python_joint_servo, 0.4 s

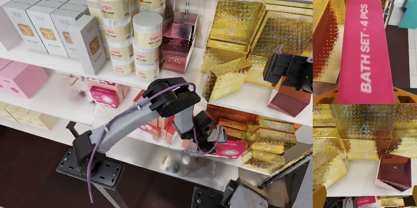R joints -19 52 65 -47 -15 -10, 275 -269 204, 85 -2 -53, -2 -100 1, 93. L joints -47 158 76 34 24 25, 301 -196 -292, 13 -73 -67, -99 -16 -1, 37. Camera -140 -46 498, 59 18 -78, 29 -96 0
right.servo_j([-0.327, 0.904, 1.139, -0.817, -0.253, -0.174])
right.gripper.move(0.093)
left.servo_j([-0.813, 2.754, 1.323, 0.602, 0.421, 0.431])
left.gripper.move(0.037)

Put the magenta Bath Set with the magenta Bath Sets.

left.servo_j([-0.813, 2.754, 1.325, 0.630, 0.430, 0.436])
left.gripper.move(0.018)
